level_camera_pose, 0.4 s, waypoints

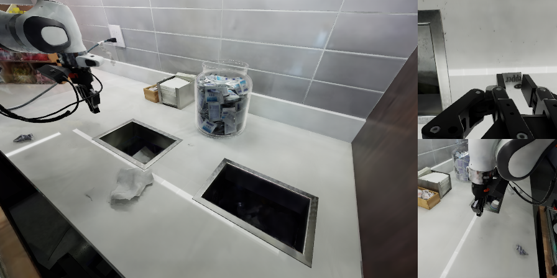R -466 337 636, -1 100 -2, -82 1 58, 27. Camera 399, 2 60 80, 100 -3 0
R384584409499600498418501558027

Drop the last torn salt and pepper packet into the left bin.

R410588392500600500427500568000
